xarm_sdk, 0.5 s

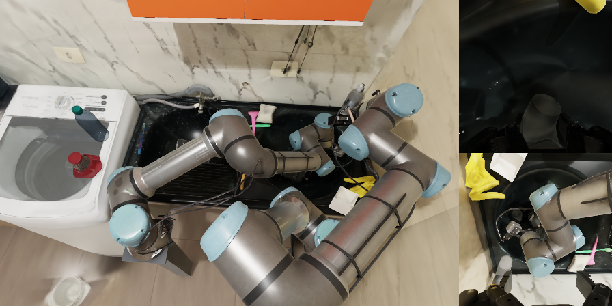R 370 -367 348, 45 1 -89, -1 100 0, 87. L 442 -454 -75, -19 -31 -93, -75 66 -6, 52. Camera -184 -7 1039, 51 3 -86, 7 -100 1
right.set_servo_cartesian([370.3, -367.2, 348.4, 179.7, 26.9, -179.4])
right.set_gripper_position(845)
left.set_servo_cartesian([442.1, -453.7, -75.2, -176.0, -20.8, -132.6])
left.set_gripper_position(506)

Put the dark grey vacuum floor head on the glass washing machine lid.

left.set_servo_cartesian([494.9, -352.8, 60.3, -173.9, -19.5, -126.8])
left.set_gripper_position(110)
